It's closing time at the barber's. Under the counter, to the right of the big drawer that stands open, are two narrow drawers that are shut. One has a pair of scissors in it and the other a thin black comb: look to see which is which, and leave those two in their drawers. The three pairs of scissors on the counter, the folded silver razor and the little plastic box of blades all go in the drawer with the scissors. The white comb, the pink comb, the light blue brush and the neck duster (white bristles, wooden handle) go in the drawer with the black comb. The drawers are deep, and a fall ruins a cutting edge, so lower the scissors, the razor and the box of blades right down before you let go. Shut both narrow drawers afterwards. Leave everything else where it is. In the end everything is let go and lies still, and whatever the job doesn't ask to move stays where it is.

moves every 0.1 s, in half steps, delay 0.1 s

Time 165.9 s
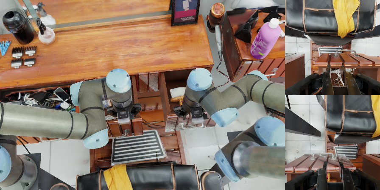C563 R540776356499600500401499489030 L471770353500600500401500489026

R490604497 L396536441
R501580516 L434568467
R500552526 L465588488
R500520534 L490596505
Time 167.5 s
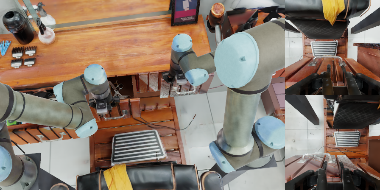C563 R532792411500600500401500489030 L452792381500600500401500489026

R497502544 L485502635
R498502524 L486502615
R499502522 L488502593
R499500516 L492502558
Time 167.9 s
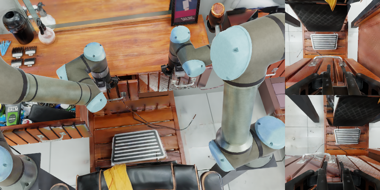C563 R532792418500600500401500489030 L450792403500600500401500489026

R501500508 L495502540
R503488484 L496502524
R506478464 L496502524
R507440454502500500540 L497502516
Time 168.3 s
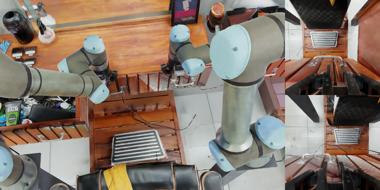C563 R532790416500600500401500489030 L449792409500600500401500489026

R507412462500500498540 L499502508
R504388472500500500538 L503492482
R504388474500500500525 L505480460
R501402482502500500512 L505442452500500500540
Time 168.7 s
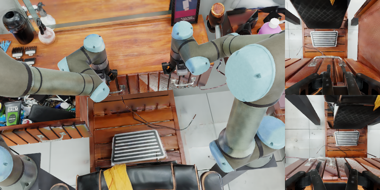C563 R533773410500600499401500489070 L449791406500600500401500489026

R501420484 L503414462500500500540
R501458492 L504390472500500500540
R500480496 L504388474500500500533
L503404482500500500521
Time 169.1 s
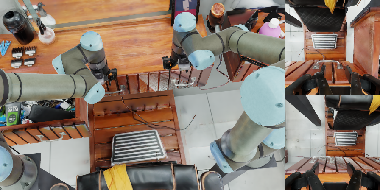C563 R533763408500600500401500489070 L450774400500600500401500489062

L503422486500500500509
L502460494
L502480498
hold
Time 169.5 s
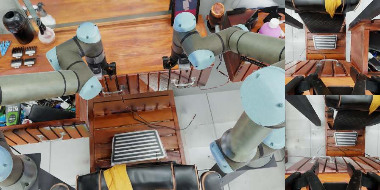C563 R533763408500600500401500489070 L450764398500600500401500489071

hold
hold
hold
hold
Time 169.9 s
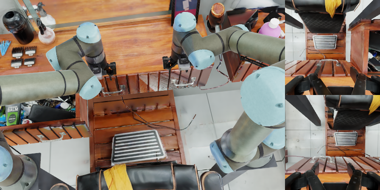C563 R533763408500600500401500489070 L450764398500600500401500489071

hold
hold
hold
hold
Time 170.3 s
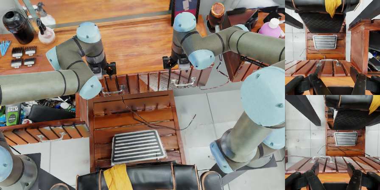C563 R533763408500600500401500489070 L450764398500600500401500489071

hold
hold
hold
hold
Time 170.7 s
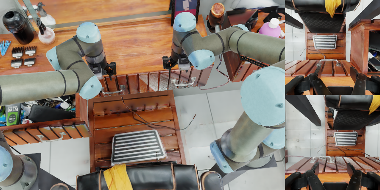C563 R533763408500600500401500489070 L450764398500600500401500489071

done
